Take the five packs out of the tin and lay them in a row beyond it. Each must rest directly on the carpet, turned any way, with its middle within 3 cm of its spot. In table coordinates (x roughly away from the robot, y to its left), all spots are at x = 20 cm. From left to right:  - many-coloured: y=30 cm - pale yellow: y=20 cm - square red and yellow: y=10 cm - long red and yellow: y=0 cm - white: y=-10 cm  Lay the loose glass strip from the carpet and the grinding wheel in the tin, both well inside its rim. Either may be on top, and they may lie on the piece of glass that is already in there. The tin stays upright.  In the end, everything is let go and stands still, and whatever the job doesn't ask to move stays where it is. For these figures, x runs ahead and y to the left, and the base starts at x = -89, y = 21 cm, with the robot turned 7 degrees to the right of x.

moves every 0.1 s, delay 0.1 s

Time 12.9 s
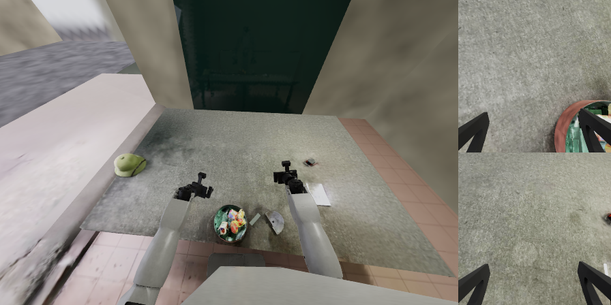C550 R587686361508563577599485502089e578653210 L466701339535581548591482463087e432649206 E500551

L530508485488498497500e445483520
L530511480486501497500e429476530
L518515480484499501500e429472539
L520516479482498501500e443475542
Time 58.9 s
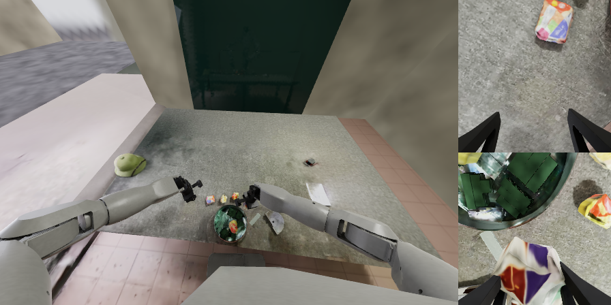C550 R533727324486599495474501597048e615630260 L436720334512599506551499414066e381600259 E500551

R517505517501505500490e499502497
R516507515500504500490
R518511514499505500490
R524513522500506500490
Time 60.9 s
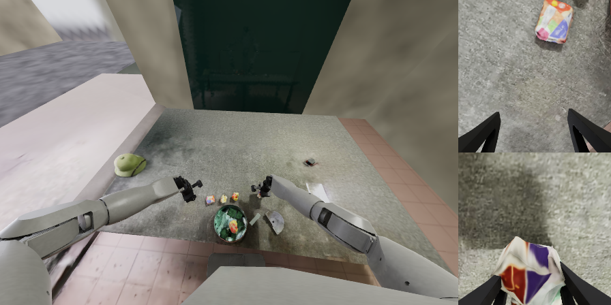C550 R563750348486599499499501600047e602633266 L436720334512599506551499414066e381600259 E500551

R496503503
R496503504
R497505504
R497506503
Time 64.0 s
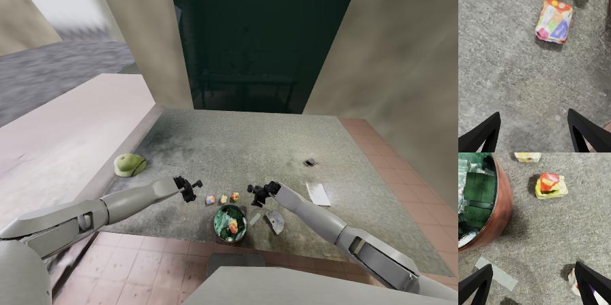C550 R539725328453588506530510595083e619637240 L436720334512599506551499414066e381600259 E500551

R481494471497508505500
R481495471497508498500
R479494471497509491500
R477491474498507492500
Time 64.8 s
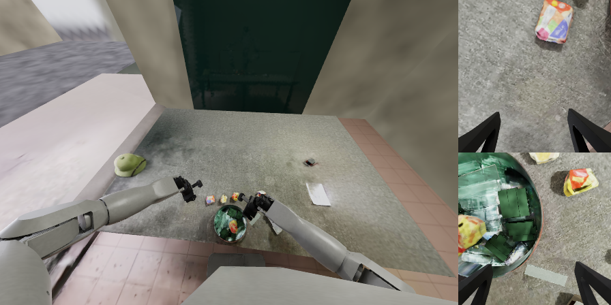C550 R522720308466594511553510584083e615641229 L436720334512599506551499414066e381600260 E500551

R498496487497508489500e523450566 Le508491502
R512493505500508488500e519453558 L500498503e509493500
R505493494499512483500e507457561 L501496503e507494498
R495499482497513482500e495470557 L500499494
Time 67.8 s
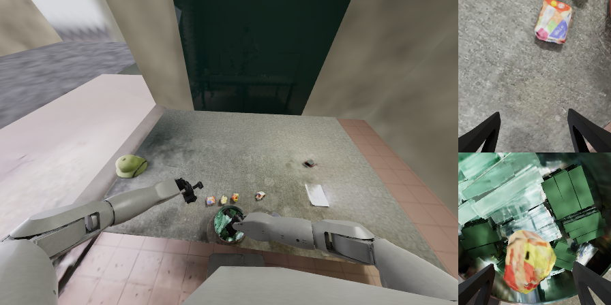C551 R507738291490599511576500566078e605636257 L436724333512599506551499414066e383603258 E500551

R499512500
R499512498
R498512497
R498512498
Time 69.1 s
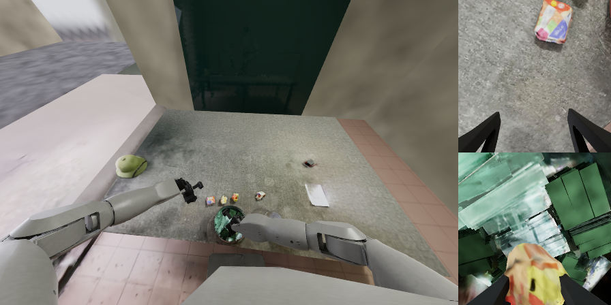C551 R506744291491599510576500565034e602637256 L436724333512599506551499414066e383603258 E500551

R499470499
R502467504
R504480505
R503492504
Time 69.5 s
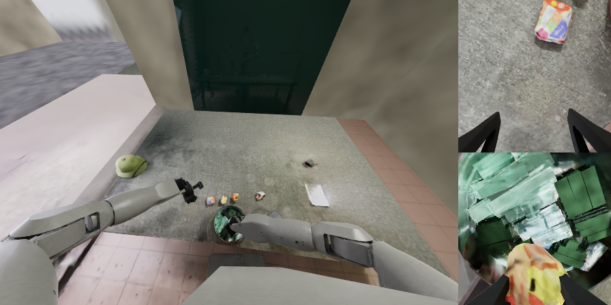C551 R505734289489599509575502566034e605637255 L436724333512599506551499414066e383603258 E500551

R503498504
R501498503
R501498503
R501498503
R501498503
R500498502
R500498502
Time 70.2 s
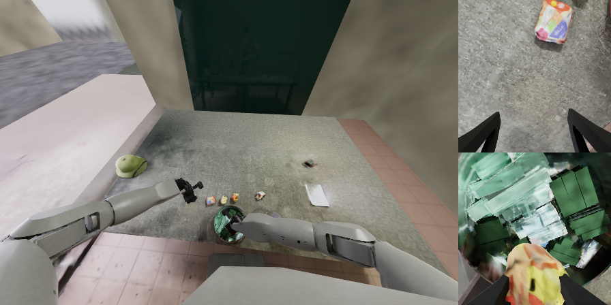C551 R506734290490599510576501565034e606636256 L436724333512599506551499414066e383603258 E500551

hold
hold
R506499513500506500490
R513498525500511500490
R518498534501513500490
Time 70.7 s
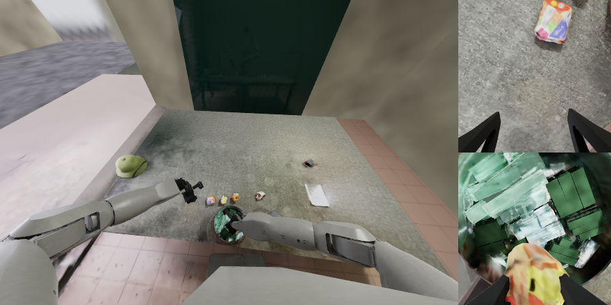C551 R508733297490599510581502558034e606636256 L436724333512599506551499414066e383603258 E500551

R520500533501513500490
R521501531500513499490e504491511
R513500520500509499490e503491513
R512498526501509500490
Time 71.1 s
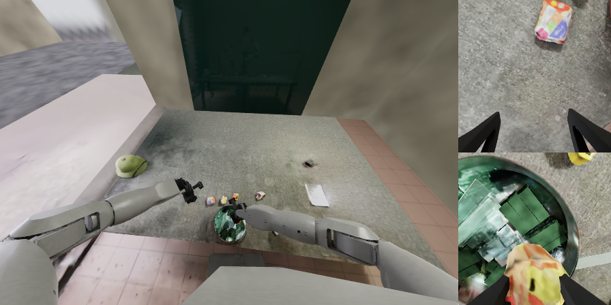C551 R515734306493599511589501546034e607635258 L436724333512599506551499414066e383603258 E500551

R514499530501512501490
R518501532500513500490
R518503530500514499490
R517504530500515500490
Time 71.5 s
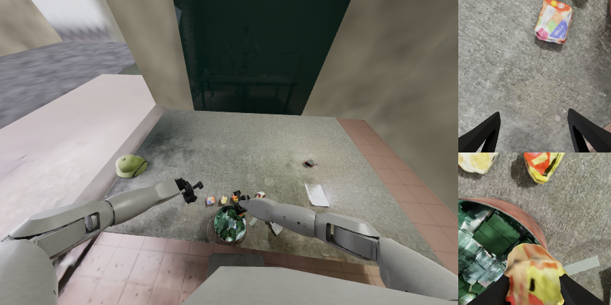C551 R521734319495599513595501530034e607633260 L436724333512599506551499414066e383603258 E500551

R514503527500513500490
R512504526500514500490e492498507
R512505528500516500490e490499508
R509502525501512500490
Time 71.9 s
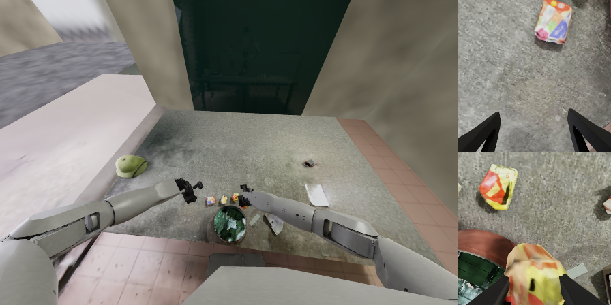C551 R528737329498599512600501509034e604633262 L436724333512599506551499414066e383603258 E500551

R511503527501512500490
R513506528500515501490
R511507525500513500490
R509510523501511500490
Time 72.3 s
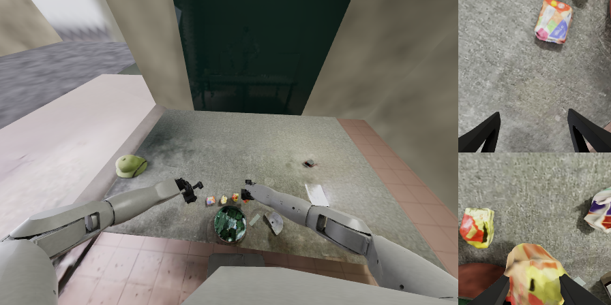C551 R534739340501599513600500490034e599634265 L436724333512599506551499414066e383603258 E500551

R508514523501511500490
R504523517500507501490
R500529510
R498527504
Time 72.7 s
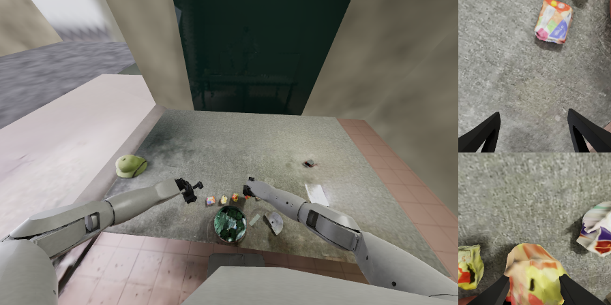C551 R538747348502599514598501480034e591634267 L436724333512599506551499414066e383603258 E500551

R496524499
R495518499
R496513500
R497505501501500500527
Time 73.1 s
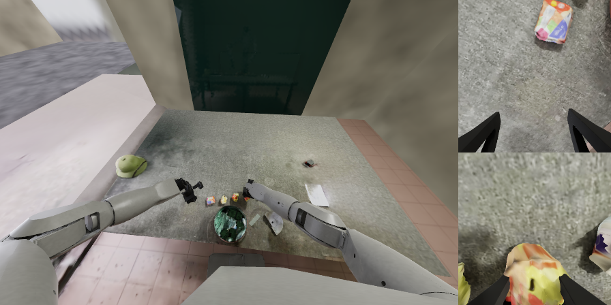C551 R537756347502599513598501480034e584635268 L436724333512599506551499414066e383603258 E500551

R497500502501500500527
R498499501500500500523
R499499500500500500506
hold
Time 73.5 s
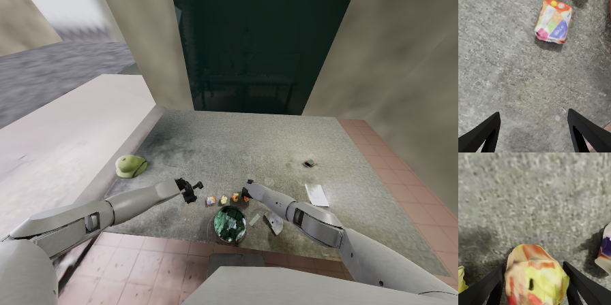C551 R537756348502599513598501480058e583635268 L436724333512599506551499414066e383603258 E500551

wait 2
R500487499
R500474499
R501467491500502501500
R512469483499505500500
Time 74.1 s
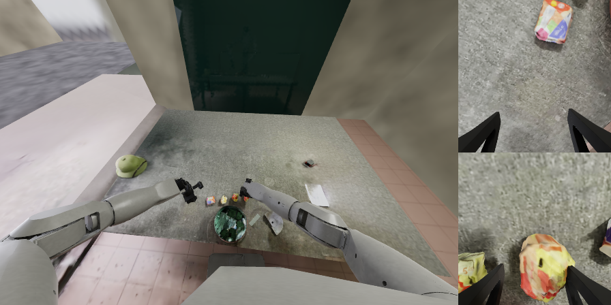C551 R533747347501599514598502480059e588635266 L436724333512599506551499414066e383603258 E500551

R516481472498511500489
R515494462497516501489
R511503456496517502493
R509506454496517502500
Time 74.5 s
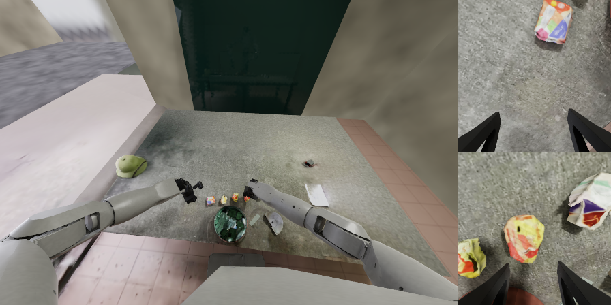C551 R540741337503599511592502461048e600637259 L436724333512599506551499414066e383603258 E500551

R506504471498510501500
R506506474498509501500
R508507471498512500500
R506506472498511501500e512500487
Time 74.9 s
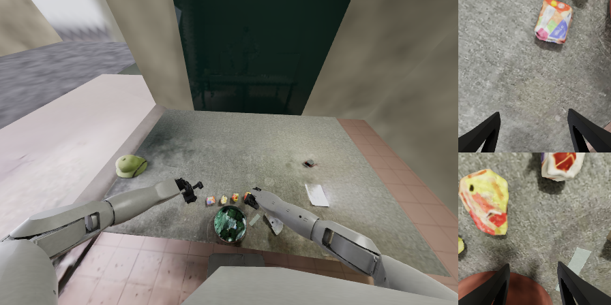C551 R540743325502600508584503446048e604639250 L436724333512599506551499414066e383603258 E500551

R510512470497509500500
R512513473498509500500
R508512475499508500500
R505509478499507501500
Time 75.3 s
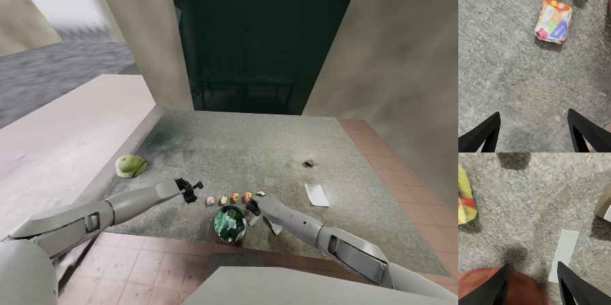C551 R543748315503600505577501436048e607640245 L436724333512599506551499414066e383603258 E500551

R503506485499505501500
R503504490499504501500
R504504491499503500500
R504503493500503500500
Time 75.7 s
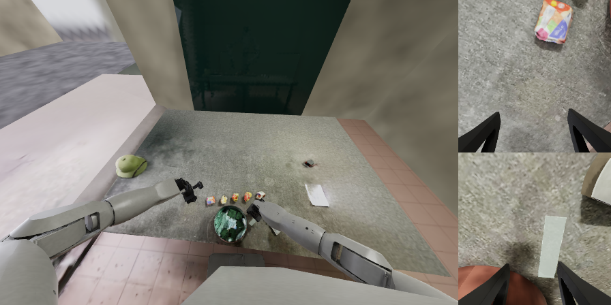C551 R543751309502600503573501432048e608641241 L436724333512599506551499414066e383603258 E500551

R503503494500503500500
R503504492499503500500
R503504491499503500500e504498498
R503503492500503501500e504498498
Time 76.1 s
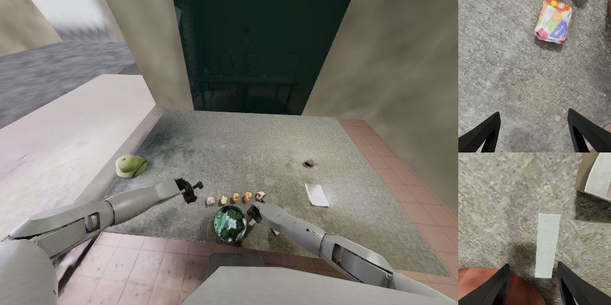C551 R544752307502600503570501428048e608642240 L436724333512599506551499414066e383603258 E500551

R504501496
R504500498
hold
hold
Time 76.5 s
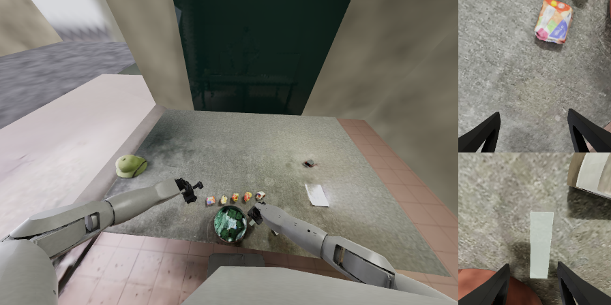C551 R545753306502600503569501428048e609641239 L436724333512599506551499414066e383603258 E500551

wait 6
R501501500
R502504499500501500500
R503506499
R504507497
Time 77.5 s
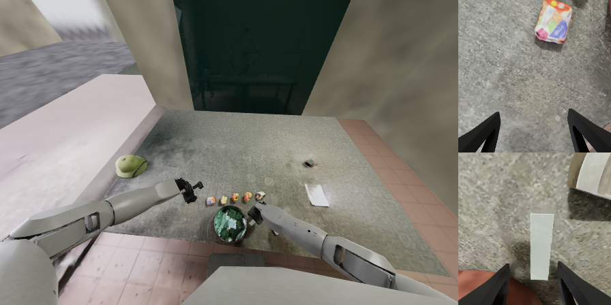C551 R546754306501600503568501427048e609641239 L436724333512599506551499414066e383603258 E500551

R504506497499501499500
R502504498
R500505499
R498505499
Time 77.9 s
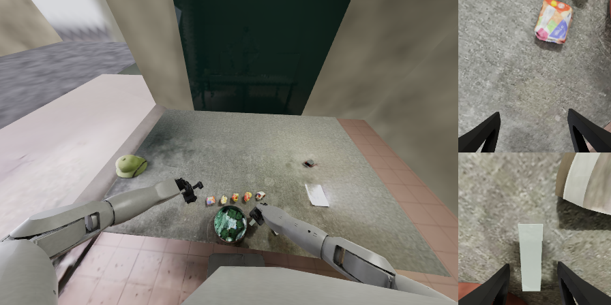C551 R548756305503600503567500426048e609642239 L436724333512599506551499414066e383603258 E500551

R497506500
R497507500
R498507499
R497505500
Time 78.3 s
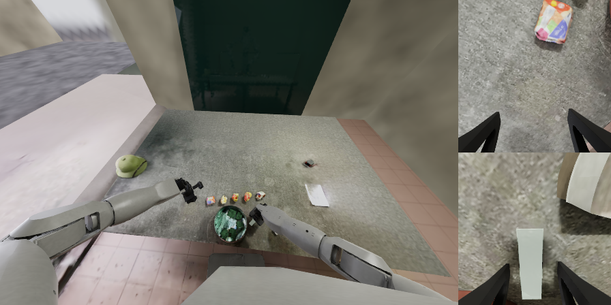C551 R548759306503600503567500426048e607642239 L436724333512599506551499414066e383603258 E500551

R497504500
R498505500
R498505500e493503496
R498504500e493503496
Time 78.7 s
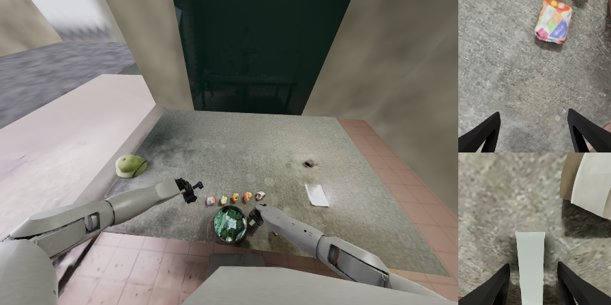C551 R548761306503600503567500426048e605643239 L436724333512599506551499414066e383603258 E500551

R496505497
R497505497
R500500500500500500500
hold
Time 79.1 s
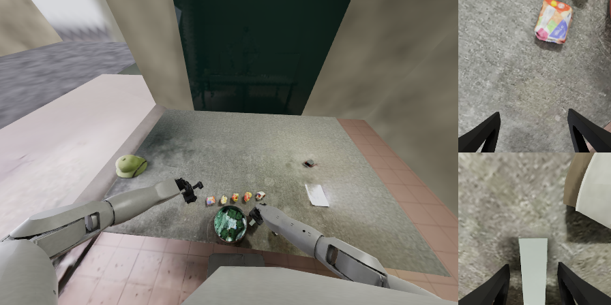C551 R549761307503600503567500425047e604644238 L436724333512599506551499414066e383603258 E500551

hold
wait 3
R499500499500500500460
R499500499500500500460
R500500498499499500466
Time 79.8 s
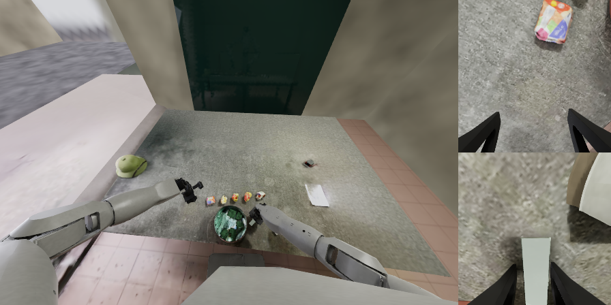C551 R548761307502600503567501425024e604644238 L436724333512599506551499414066e383603258 E500551

R500500499500499500476
R501500499500500499476
R500500499499500500476
R500486499
R501473499
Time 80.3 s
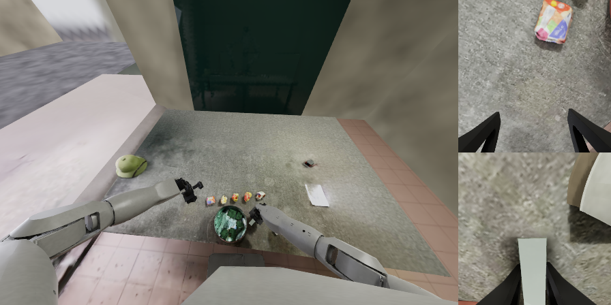C551 R548761306503600502567499426024e606643238 L436724333512599506551499414066e383603258 E500551

R498457502
R503451503
R504453505
R506453510e541462541
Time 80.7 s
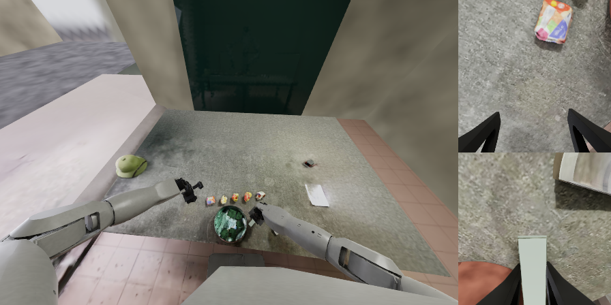C551 R545747300502600499568498427024e615638241 L436724333512599506551499414066e383603258 E500551

R507464518503501499490e526473530
R505476519504500500490e514484517
R502489513
hold
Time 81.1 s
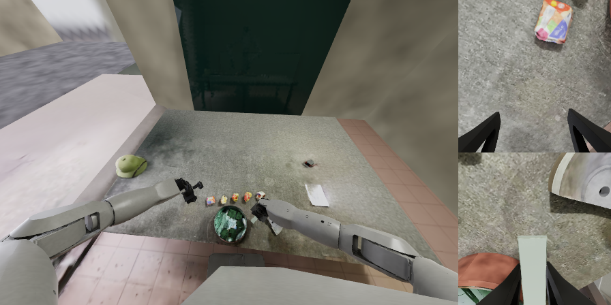C551 R549737308503600504567501426024e623631249 L436724333512599506551499414066e383603258 E500551

R497501495
R497499498
R497497502
R498498502
